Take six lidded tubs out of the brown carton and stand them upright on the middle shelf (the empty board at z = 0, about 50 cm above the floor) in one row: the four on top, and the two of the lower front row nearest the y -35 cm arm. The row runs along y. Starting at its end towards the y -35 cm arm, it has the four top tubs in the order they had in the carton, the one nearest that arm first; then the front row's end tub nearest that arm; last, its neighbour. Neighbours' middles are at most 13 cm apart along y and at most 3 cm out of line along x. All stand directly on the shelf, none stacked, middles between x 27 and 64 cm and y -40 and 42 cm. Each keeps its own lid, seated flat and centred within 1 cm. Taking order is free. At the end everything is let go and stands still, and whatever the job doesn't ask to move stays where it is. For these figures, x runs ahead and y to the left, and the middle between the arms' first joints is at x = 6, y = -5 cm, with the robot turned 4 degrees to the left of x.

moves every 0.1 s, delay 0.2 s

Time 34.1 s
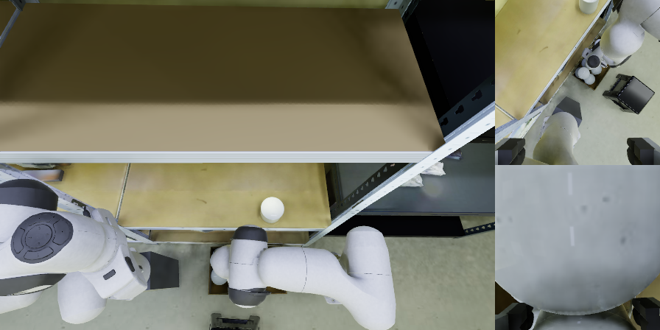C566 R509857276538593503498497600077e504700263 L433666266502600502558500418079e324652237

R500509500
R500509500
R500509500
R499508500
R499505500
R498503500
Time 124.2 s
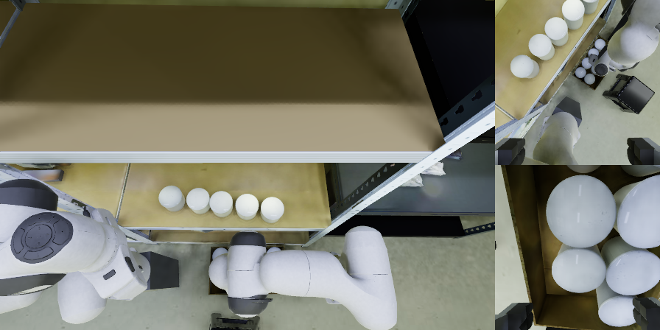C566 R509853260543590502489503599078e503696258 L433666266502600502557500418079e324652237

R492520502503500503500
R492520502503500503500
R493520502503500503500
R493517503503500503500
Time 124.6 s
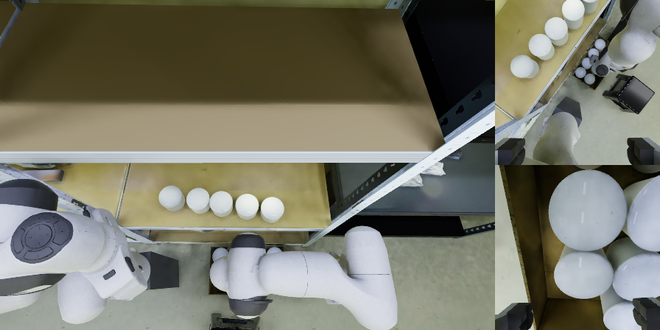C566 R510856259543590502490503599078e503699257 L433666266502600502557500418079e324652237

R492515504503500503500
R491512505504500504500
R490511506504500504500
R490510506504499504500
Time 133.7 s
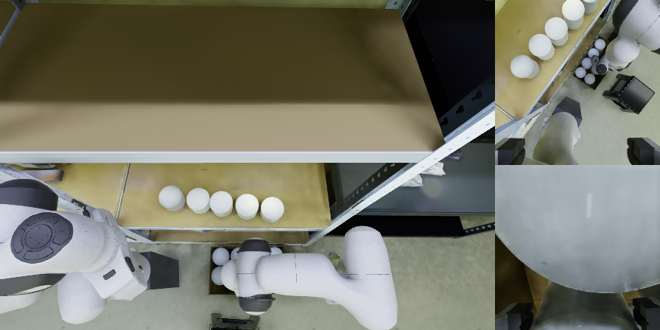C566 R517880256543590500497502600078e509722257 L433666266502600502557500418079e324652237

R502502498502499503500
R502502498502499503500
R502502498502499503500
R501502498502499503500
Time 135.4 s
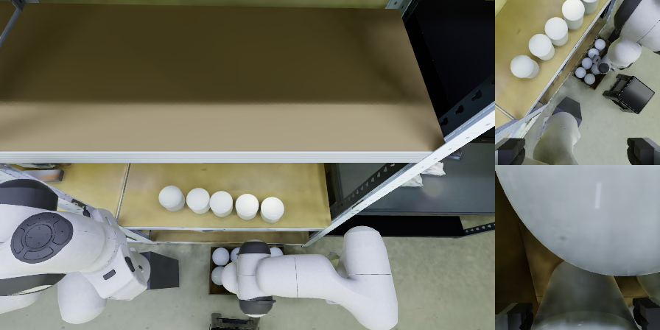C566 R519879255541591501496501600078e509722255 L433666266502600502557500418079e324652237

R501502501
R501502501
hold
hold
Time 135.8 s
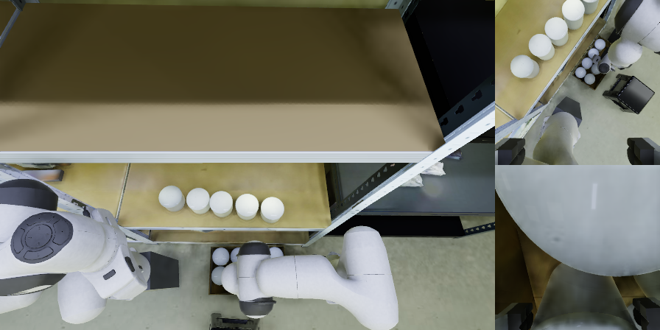C566 R519880256541591502496500600078e509722255 L433666266502600502557500418079e324652237

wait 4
R499501499500500501493
R499501499500500501493
R499501499500500500494
R499501499500500500505
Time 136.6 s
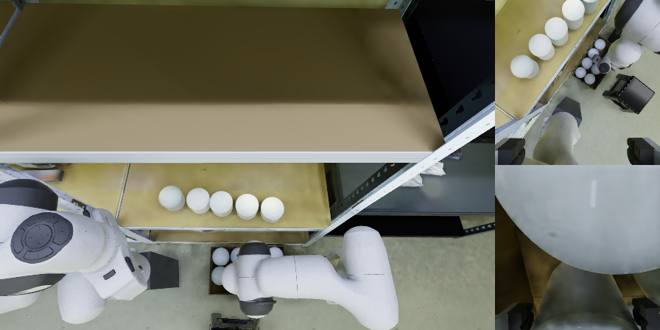C566 R519880256541591502496500600077e510723255 L433666266502600502557500418079e324652237

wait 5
R500493499500500500490
R501486499
R501470499
R502455500
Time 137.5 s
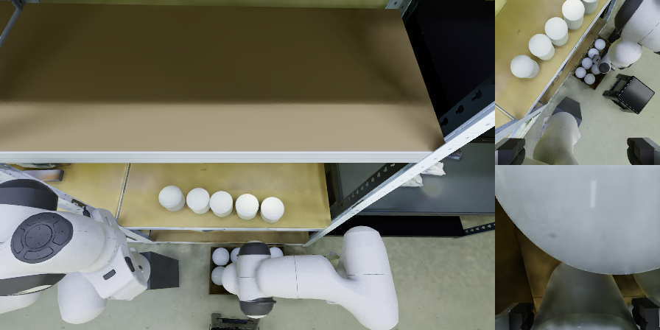C566 R519880256541591502496500600077e509722255 L433666266502600502557500418079e324652237

R502432501
R502414503
R503425503
R495423515
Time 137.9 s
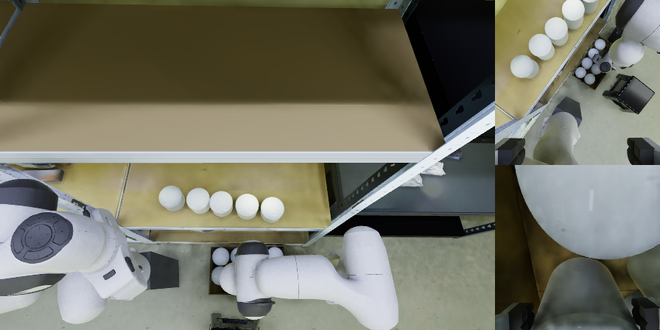C566 R518873255539592502496500600076e507716254 L433666266502600502557500418079e324652237

R488424526
R481422537
R488437530499500496490
R487435533497499496490
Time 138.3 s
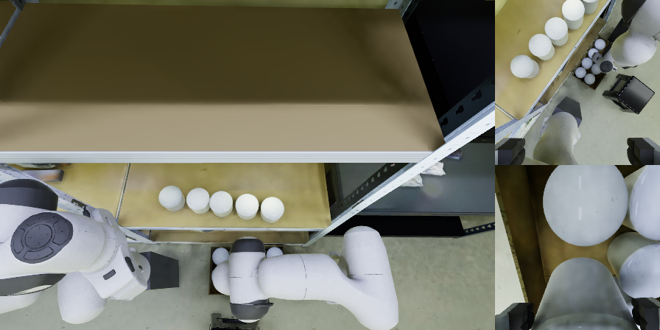C566 R512857259538593503497498600076e504700255 L433666266502600502557500418079e324652237

R486434534497494495490
R481429538497490495490
R478425538497483495490
R478423536497477495490
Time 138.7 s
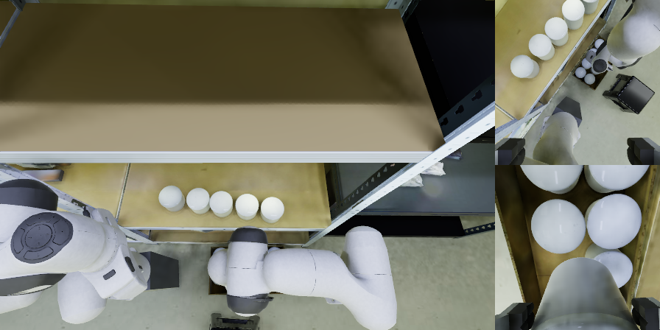C566 R502841270537593505495497600076e504683260 L433666266502600502557500418079e324652237

R482427527497473495490
R487432519498471495490
R489436508498470495490
R490439499499469495490
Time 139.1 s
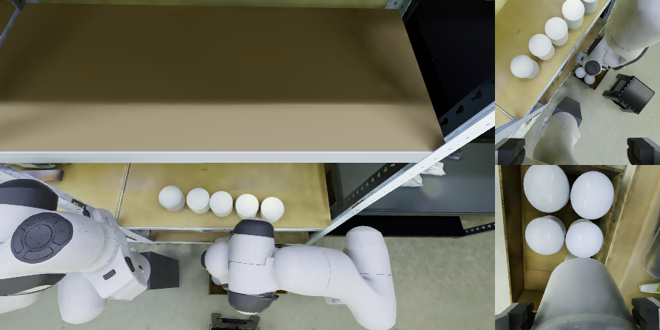C566 R491823280535593512473498596076e506669261 L433666266502600502557500418079e324652237

R489440492500469495490
R489440490500469495490
R489440491500469494490
R489440493500470494490
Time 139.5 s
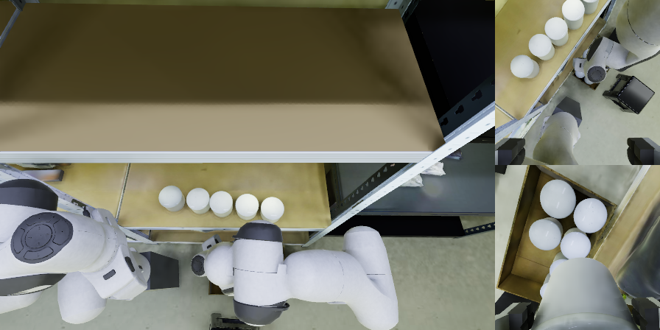C566 R481810278530593522446497584076e510657256 L433666266502600502557500418079e324652237

R490441495501470495490
R491441497501470495490
R492442497501470495490
R492443497501470495490
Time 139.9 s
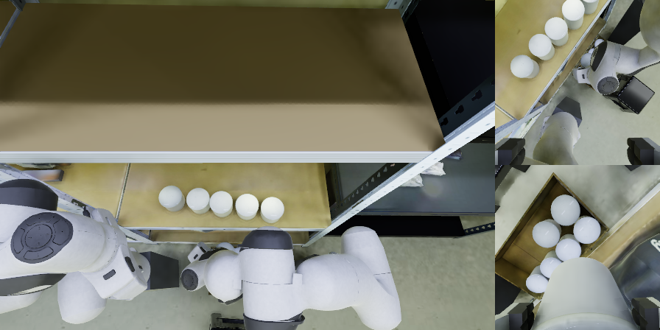C566 R472797273522593531424497565076e515648252 L433666266502600502557500418079e324652237

R492443498501469495490
R492443499501469495490
R493444500501470494490
R493444500502470494490
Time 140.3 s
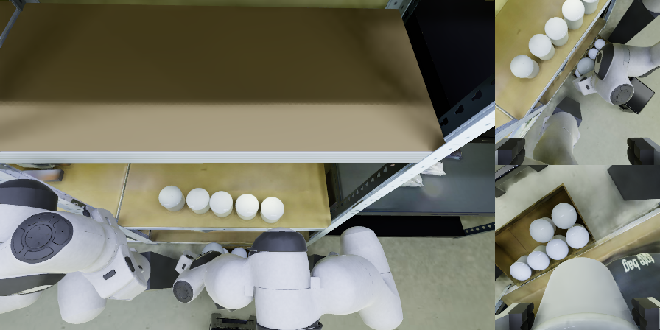C566 R463783270512592536408496540076e521640250 L433666266502600502557500418079e324652237

R493445500502470495490
R493446500502470495490
R493447501502470495490
R493449503502470495490
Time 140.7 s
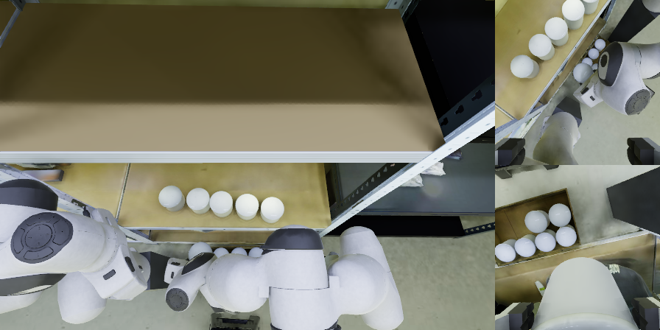C566 R455771268502592539401496515076e526634250 L433666266502600502557500418079e324652237

R490451508502469495490
R487454512502469495490
R482458519501469495490
R477462524501469496490
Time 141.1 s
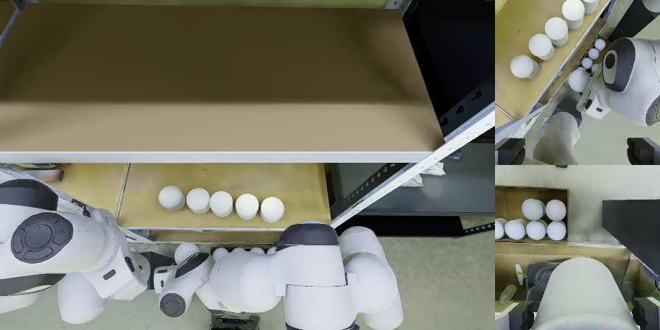C566 R448758267491591539401496486076e532628251 L433666266502600502557500418079e324652237

R474468530501470497490
R473474533501470497490
R483482527501477497490
R482487529501477497490
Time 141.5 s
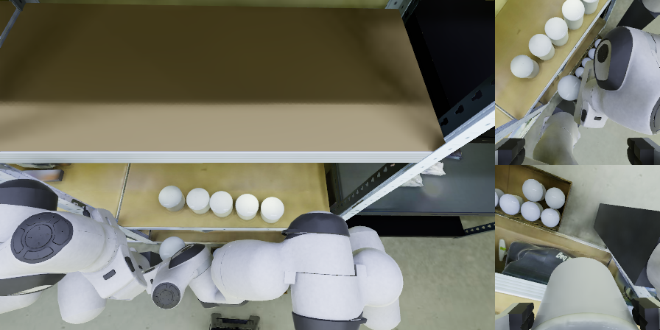C566 R437747273480591536410498456076e535626256 L433666266502600502557500418079e324652237

R479491530501476497490
R483495526500480497490
R480498531500479498490
R477501535500478498490
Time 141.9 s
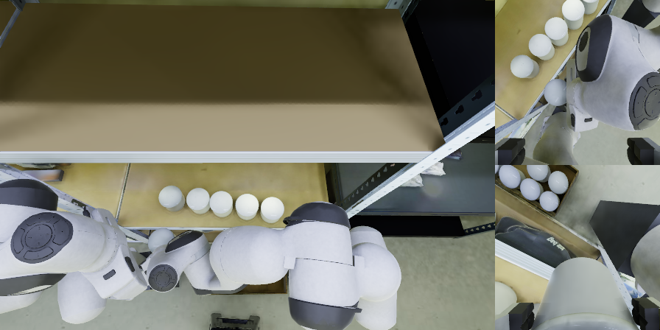C566 R431743279474591533420499440076e534626260 L433666266502600502557500418079e324652237

R481502531500480498490
R479502534500480498490
R479502532499480498490
R479501531499480498490
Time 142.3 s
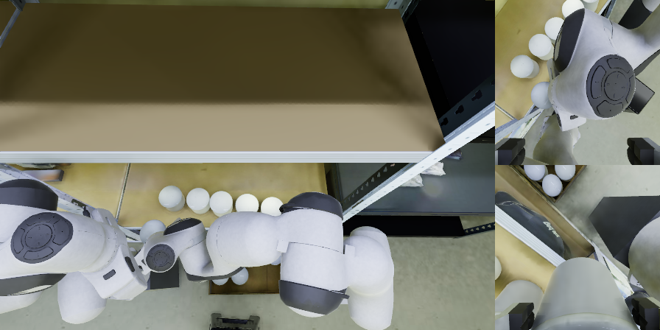C566 R425742287469591528433499426076e532629266 L433666266502600502557500418079e324652237

R485501524499485498490
R487502521500487499490
R489502518500488499490
R490501516500489499490
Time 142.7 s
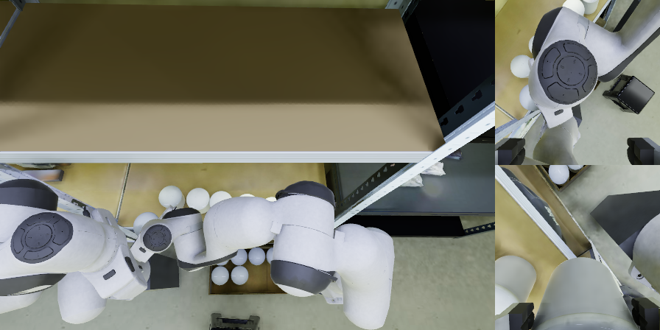C566 R419742294465591522445500416076e530632273 L433666266502600502557500418079e324652237

R492500516499490499490
R493500516499491499490
R495500515500491498490
R496500514500492498490
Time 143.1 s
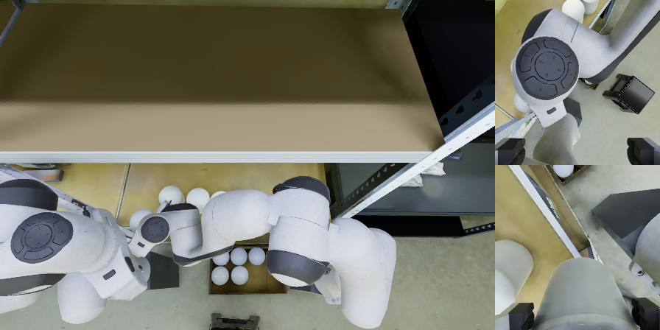C566 R415742298463591519453499412076e528635277 L433666266502600502557500418079e324652237

R496500513500492498490
R497500512500493498490
R499500510500494498490
R502500509500495498490
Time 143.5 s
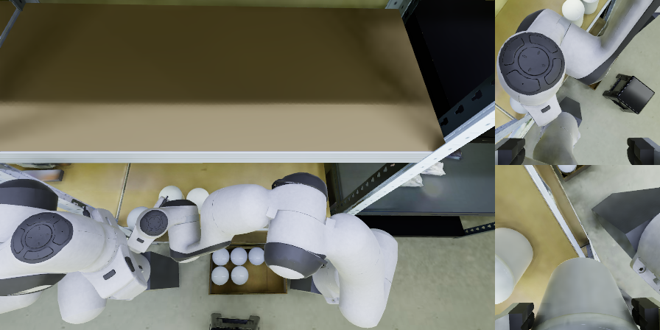C566 R413742300462591517457499410076e528637280 L433666266502600502557500418079e324652237

R503500507500496498490
R504500506500497498490
R504499506500497498490
R505499506500497498490
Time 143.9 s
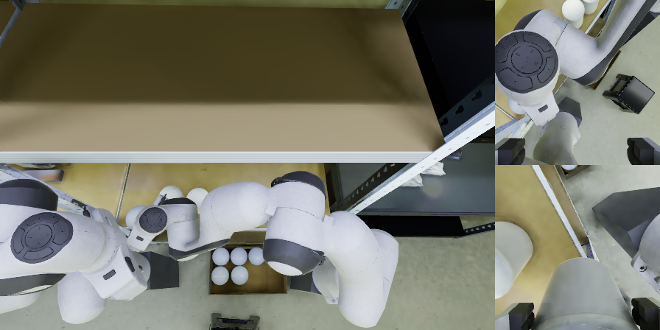C566 R412742301462591517459499409076e528638281 L433666266502600502557500418079e324652237

R505499505500498498490
R505500504
R504500501
R503500499
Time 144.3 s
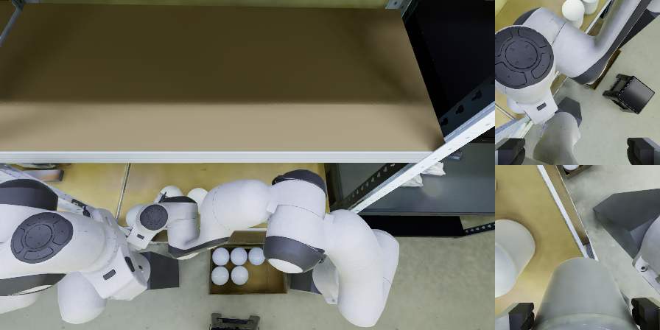C566 R412742302462591516461499408076e528638282 L433666266502600502557500418079e324652237

R502500498
R502500499
hold
hold
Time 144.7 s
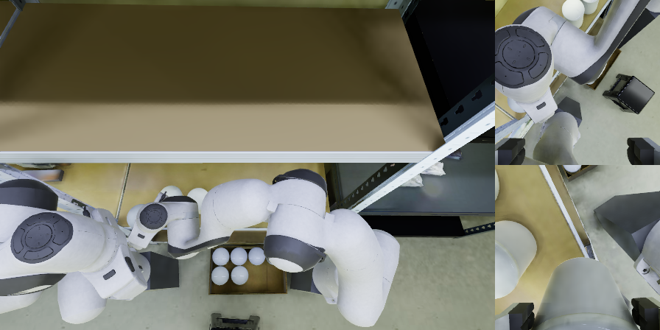C566 R412742302463591515462500408076e528638283 L433666266502600502557500418079e324652237

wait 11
R493500512500495500490
R484502524500489500490
R476503535500484500490
R474511543499485501490
R474519546498486501490
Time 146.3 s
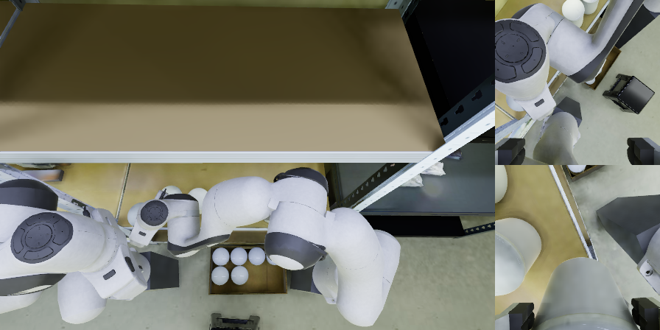C566 R413741307463592514468501405076e529639286 L433666266502600502557500418079e324652237

R476526546498487501490
R479524534498490501490
R481525530498493502490
R484525525497496502490
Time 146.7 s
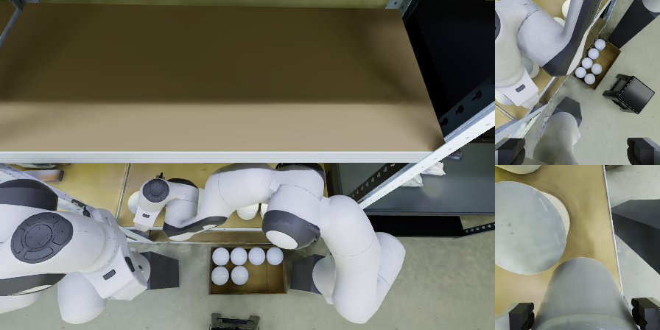C566 R411744319462592510479502402076e529644294 L433666266502600502557500418079e324652237

R486524523498497501490
R488522521498498501490
R488519519498498501490
R488516516498498502490
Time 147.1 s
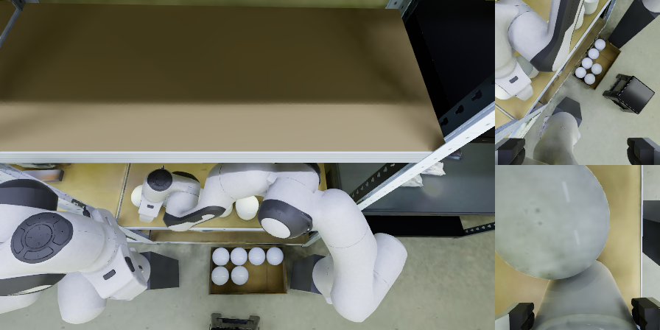C566 R410750327462592508482502402076e528650299 L433666266502600502557500418079e324652237

R488513512498498502490
R488512507498498502490
R489513504
R489514502
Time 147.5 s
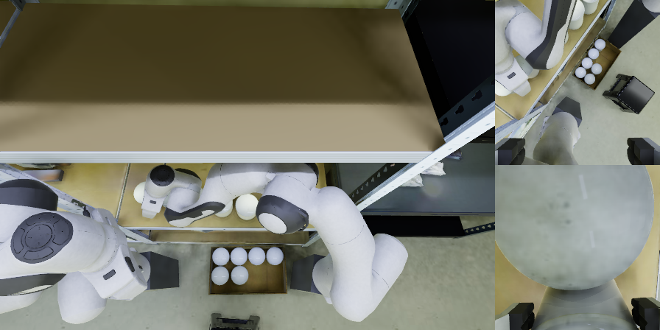C566 R410754331462592508483502401076e528654302 L433666266502600502557500418079e324652237

R489515502
R489515502
R488512503
R488509503
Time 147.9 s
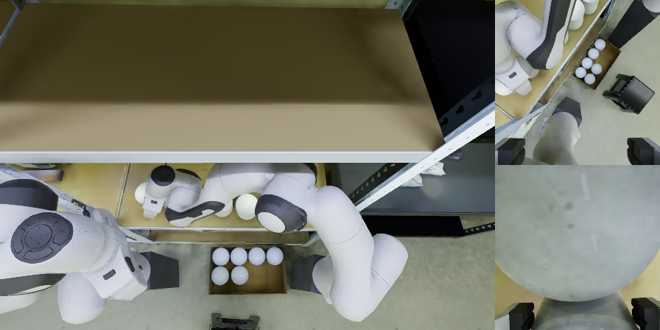C566 R410756331462592507484501401076e527656303 L433666266502600502557500418079e324652237

R488507503
R488506503
R488505502
R488506502
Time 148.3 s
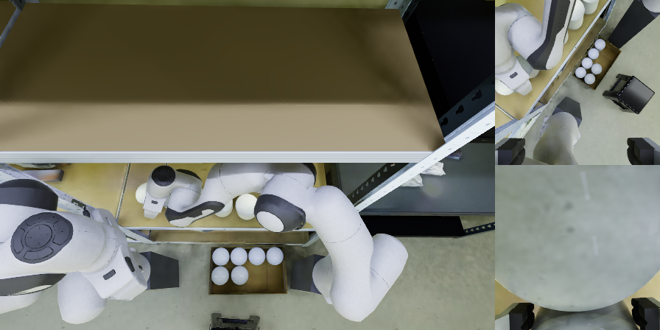C566 R410757331463592507484501401076e527657303 L433666266502600502557500418079e324652237

R490505502
R492505502
R495502502
R498501501
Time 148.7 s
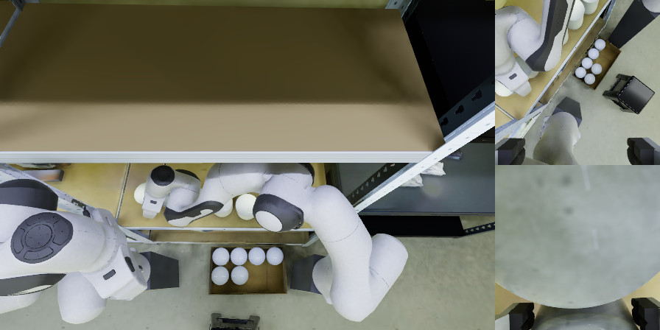C566 R408759332461592506484500401076e526659304 L433666266502600502557500418079e324652237

hold
R502501500
R502501499
R502501499
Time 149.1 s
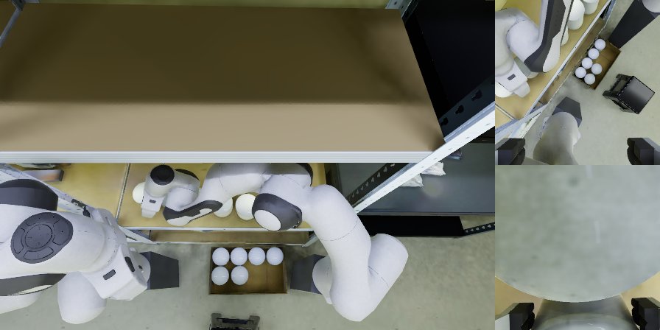C566 R407759332460591506485500401076e526660304 L433666266502600502557500418079e324652237

R502501499
R502501499
R502501499
R502501499
R502501499
R502501499
R502501499
R502501499
R502501499
R504501499500501499514
R506501499
R508500499
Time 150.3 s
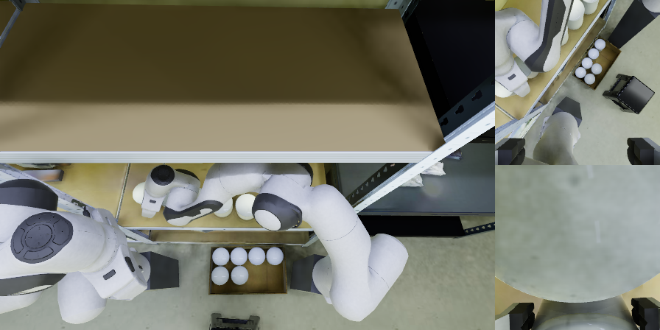C566 R407759332460591506485500401076e526660304 L433666266502600502557500418079e324652237

R510500498
R511490499
R512481500
R515467500
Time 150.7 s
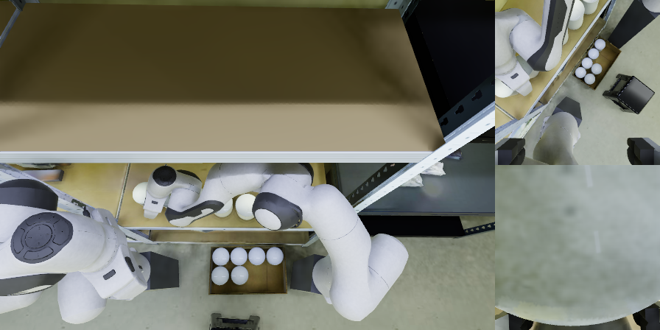C566 R409761331460592505485499401077e527660305 L433666266502600502557500418079e324652237

R518456498
R517450485
R516449472
R513459466
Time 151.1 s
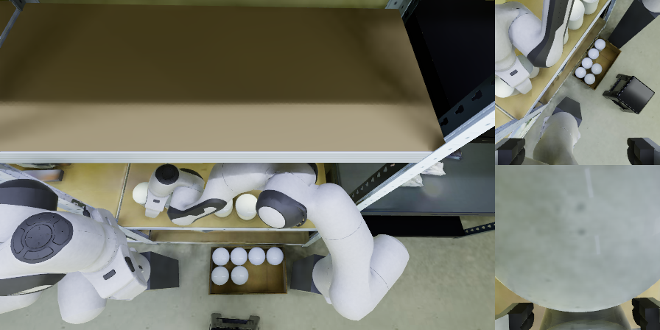C566 R411756332459591505485499401077e529656305 L433666266502600502557500418079e324652237

R512469468
R510478475500502497500
R509484482501502498500
R507487486501502498500
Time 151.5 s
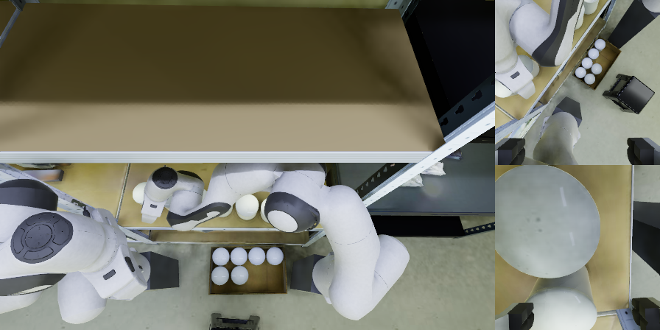C566 R412746323458591505486499401077e532648301 L433666266502600502557500418079e324652237

R505487488
R504486489
R503486490
R503486490
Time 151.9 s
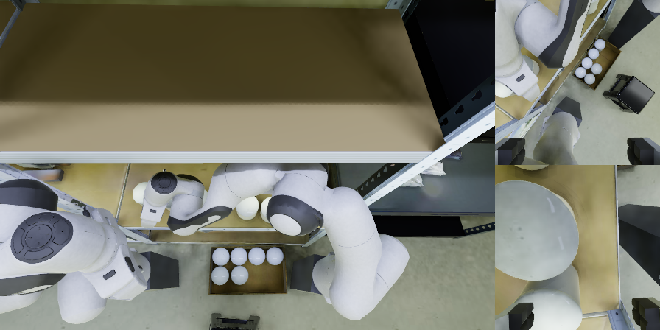C566 R413745319459591504486498401077e532645299 L433666266502600502557500418079e324652237

R503487493
R504488495
R504489498
R504489499
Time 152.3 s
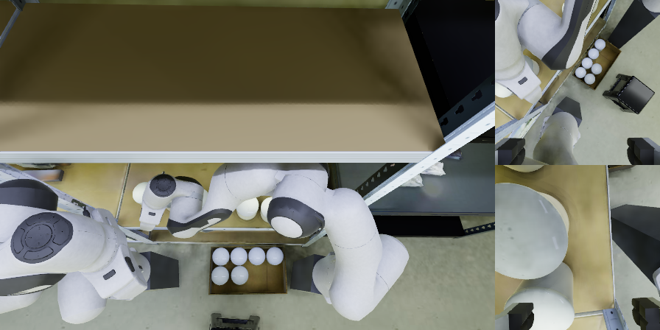C566 R413744317459591504486498401077e532644298 L433666266502600502557500418079e324652237

R503489499
R503489499
R503490499
R503493499
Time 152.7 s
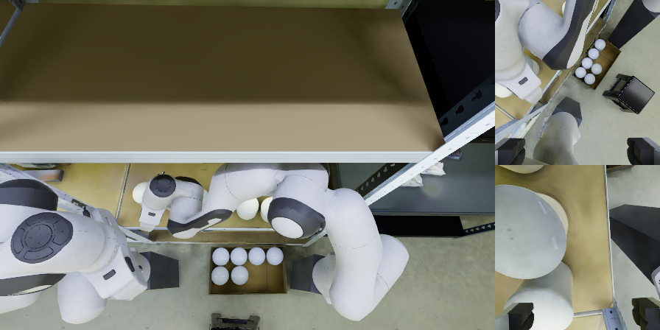C566 R413743317459591504486498401077e533643298 L433666266502600502557500418079e324652237

R503497500
R502501501
R501503502
R500503501
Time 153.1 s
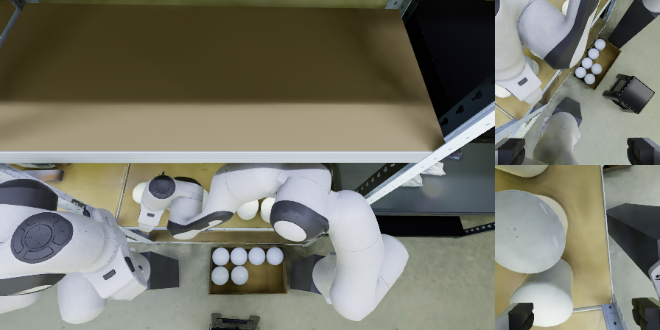C566 R413741316459591506484500401077e533641296 L433666266502600502557500418079e324652237

R499502501
R498501500
R498501500
R498501500
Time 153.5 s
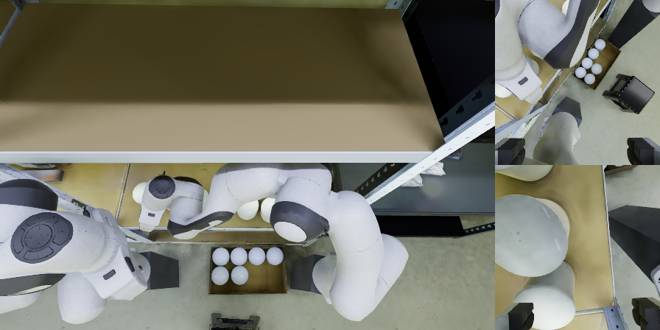C566 R414741316460592507484500401077e533641296 L433666266502600502557500418079e324652237

R498501500
R498501500
R498501500
R498501500
R498501500
R498501500
R498501500
R498501500
R498501500
R498500500
R498500500
R498500500
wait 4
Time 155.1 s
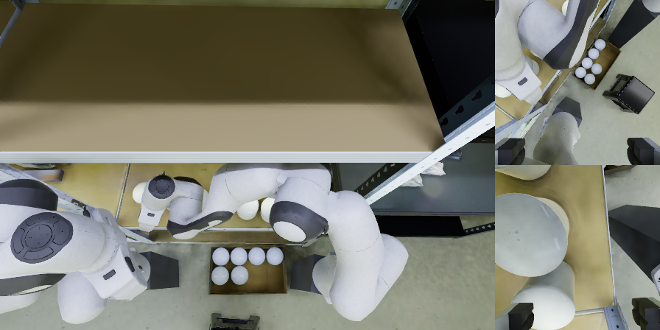C566 R414741316460592506484500401077e533641296 L433666266502600502557500418079e324652237

hold
hold
hold
hold
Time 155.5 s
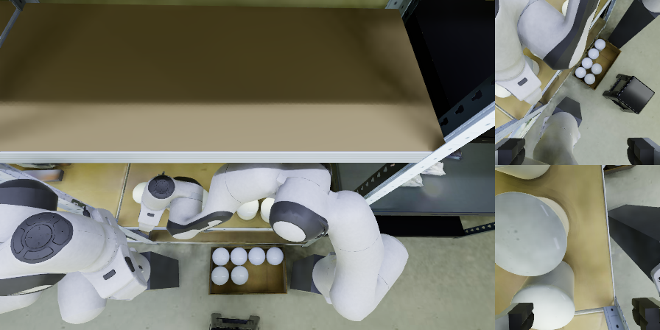C566 R414741316460592506484500401077e533641296 L433666266502600502557500418079e324652237

done
